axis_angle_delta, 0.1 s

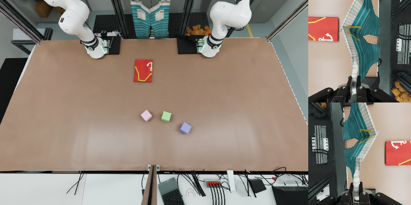R -83 -121 433, -6 5 -100, 100 1 -6, 12. L -73 95 437, -1 -9 -100, -100 -1 1, 11. Camera 824 29 937, -33 -2 -94, 0 100 -2

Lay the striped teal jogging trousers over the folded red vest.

right position: 9.5 -0.7 -5.4; rotation: 0.51 -0.85 0.13 4.1; gripper: 0.0
left position: 8.4 1.2 -5.8; rotation: 0.20 -0.84 0.51 1.2; gripper: 0.0
